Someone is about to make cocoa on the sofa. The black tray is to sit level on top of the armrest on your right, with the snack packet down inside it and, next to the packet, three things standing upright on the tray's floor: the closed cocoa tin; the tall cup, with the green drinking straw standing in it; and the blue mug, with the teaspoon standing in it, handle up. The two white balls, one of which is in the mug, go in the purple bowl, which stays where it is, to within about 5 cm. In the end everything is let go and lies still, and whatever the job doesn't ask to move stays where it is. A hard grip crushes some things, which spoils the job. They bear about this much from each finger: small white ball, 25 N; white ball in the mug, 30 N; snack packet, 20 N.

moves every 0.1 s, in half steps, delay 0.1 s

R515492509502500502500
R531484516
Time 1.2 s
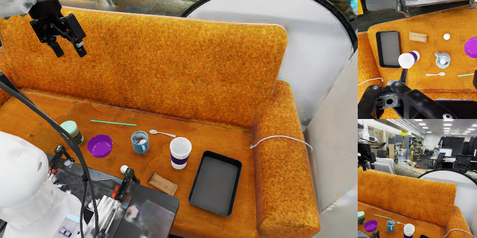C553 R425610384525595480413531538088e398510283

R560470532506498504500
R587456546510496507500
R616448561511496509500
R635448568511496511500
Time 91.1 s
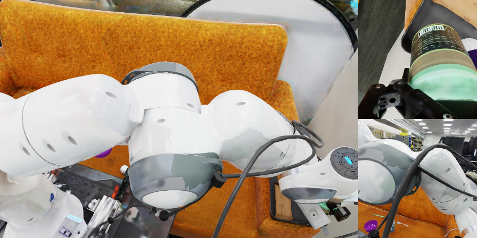C553 R610695318532594511468500595083e492574302

R494498500
R494500502
R494500502
R494500500
R494500500
R494500500
R494500500
R494498500
R496498500
R498496500
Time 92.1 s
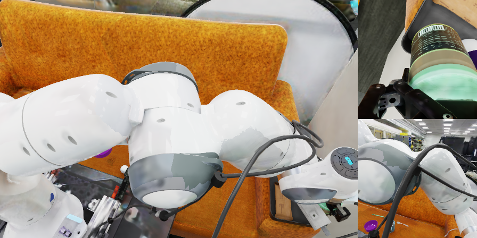C553 R609695318532594511468500595083e492574302

R498496500
R498496500
R498502500
R498508500
R500508500
R502512500
R504516500
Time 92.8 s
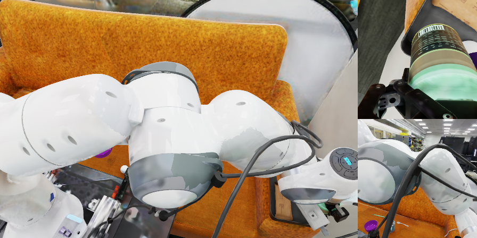C553 R609696318531594511468500595083e492574302

R504518500
R506524500
R506528500
R508526501
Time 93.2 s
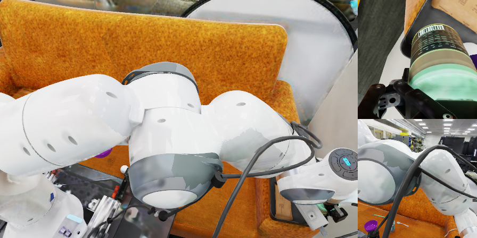C553 R608697318531595511468500595083e492574302

R512528501
R514528501
R518526501
R520526501
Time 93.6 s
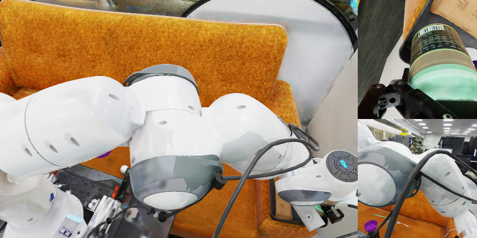C553 R607700318530595510468500595083e492575302

R522528502500500494490
R524526502500500494490
R526528502500500494490
R526528504501498492490
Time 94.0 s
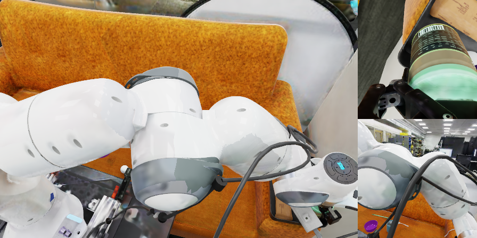C553 R606702318529595510468499595083e492576302

R526526504501498492490
R526528504500498494490
R526528504500498494490
R526528504500498494490
